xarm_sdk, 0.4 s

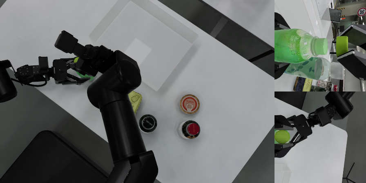R 490 105 200, -16 62 -77, 97 25 0, 29. L 495 99 68, 68 -69 -26, -71 -70 0, 61. Camera 409 -205 1027, 14 11 -98, 61 -80 0
right.set_servo_cartesian([490.3, 104.6, 199.5, -179.8, -39.5, 104.4])
right.set_gripper_position(233)
left.set_servo_cartesian([495.5, 99.1, 68.0, -179.5, -75.1, -46.0])
left.set_gripper_position(488)

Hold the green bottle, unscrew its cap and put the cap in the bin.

right.set_servo_cartesian([514.3, 72.0, 205.7, -181.3, -40.8, 90.4])
right.set_gripper_position(0)
left.set_servo_cartesian([500.1, 107.7, 75.4, -179.7, -75.0, -40.7])
left.set_gripper_position(162)
